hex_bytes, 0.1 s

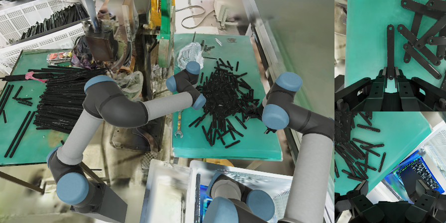R 410 787 432, 0 100 -3, 69 -2 -73, 85. L 138 1025 738, -1 100 -1, 99 1 12, 12. Camera 1101, 1 84 54, 100 -1 0

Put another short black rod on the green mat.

8008008008008008000057FC8037A7800800800FFF
